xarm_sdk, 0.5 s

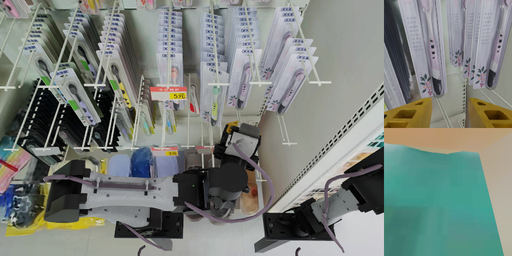R 270 -508 789, 83 -1 -56, -3 -100 -2, 94. L 172 -29 801, 95 -31 -1, -31 -95 -4, 31. Camera -151 80 1371, 49 2 -87, 1 -100 -2
right.set_servo_cartesian([269.8, -508.3, 788.9, -178.1, -55.7, -3.0])
right.set_gripper_position(848)
left.set_servo_cartesian([171.7, -29.3, 801.1, -101.0, -87.4, -97.1])
left.set_gripper_position(276)

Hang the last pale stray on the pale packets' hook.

right.set_servo_cartesian([269.9, -508.1, 789.1, -178.2, -55.7, -2.9])
right.set_gripper_position(850)
left.set_servo_cartesian([236.3, -34.3, 810.3, -83.8, -88.8, -95.4])
left.set_gripper_position(279)
